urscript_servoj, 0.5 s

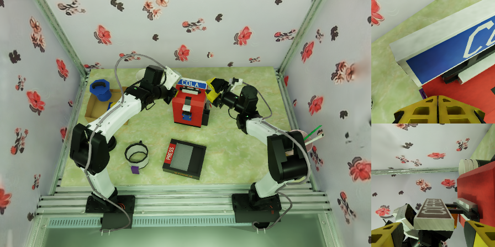R joints 11 92 48 42 -40 90, 422 -110 264, 63 78 -1, -2 0 -100, 55. L joints -28 103 88 -25 10 10, 439 32 221, 57 -51 -65, -68 -73 -2, 0. Camera -158 -15 985, 49 0 -87, -1 -100 -1
servoj([0.1846, 1.5990, 0.8412, 0.7404, -0.6998, 1.5766]) # right
rq_move(105) # right
servoj([-0.4955, 1.7999, 1.5368, -0.4386, 0.1760, 0.1785]) # left
rq_move(255) # left

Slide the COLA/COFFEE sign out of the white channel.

servoj([0.2122, 1.6374, 0.8893, 0.7358, -0.6743, 1.5779]) # right
rq_move(108) # right
servoj([-0.5112, 1.8148, 1.5225, -0.5094, 0.1666, 0.1758]) # left
